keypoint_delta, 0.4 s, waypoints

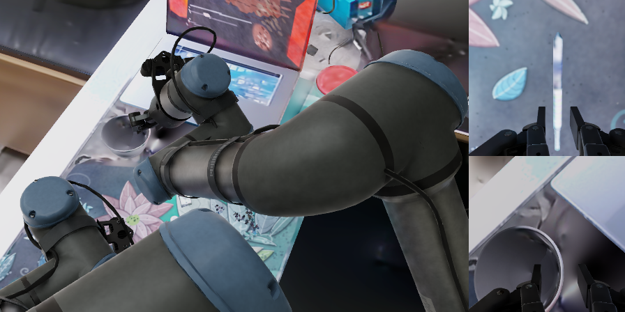R -181 928 794, -45 82 34, 85 27 46, 37. L -258 963 432, -2 100 1, 33 2 -95, 26. Camera 982, 0 79 61, 100 0 0

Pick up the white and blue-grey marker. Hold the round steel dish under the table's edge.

R493513506496498498503501502 L500502500502501496499501504
